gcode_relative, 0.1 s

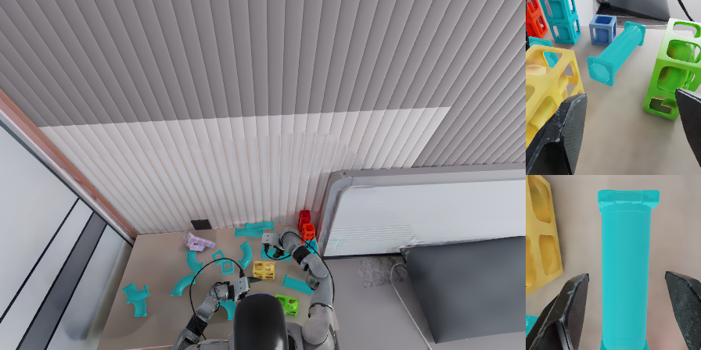R 369 -77 57, 9 34 -94, 97 -25 0, 53. L 206 3 94, 7 -95 -31, -100 -7 0, 59. Camera -47 -11 1051, 66 -4 -75, -10 -99 -3

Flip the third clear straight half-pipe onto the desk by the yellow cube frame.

T1 G91 G1 X0.4 Y0.1 Z-3.6 A0.0 B0.0 C0.0 S54.3
T2 G91 G1 X0.0 Y0.0 Z0.0 A0.0 B0.0 C0.0 S60.4
